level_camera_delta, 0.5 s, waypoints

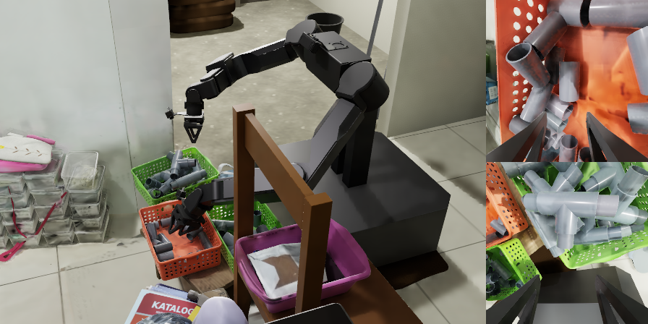R -181 1059 1709, -2 96 -26, 0 26 96, 59. L -224 1210 1358, -60 79 -13, 66 58 47, 42. Camera 1279, 0 56 83, 100 0 0

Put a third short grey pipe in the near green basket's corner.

R500500500500500500501 L496504506501500498502
